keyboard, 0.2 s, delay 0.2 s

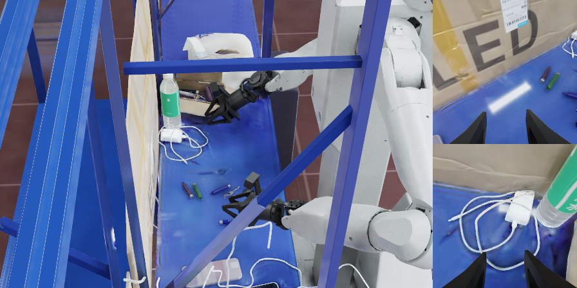R -23 1459 1719, -80 59 -9, -17 -8 98, 35. L 36 1418 1300, -84 29 45, 50 14 85, 37. Camera 1564, 0 68 74, 100 0 0

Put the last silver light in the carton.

R> d10 r7 s10 k1 q1 j1
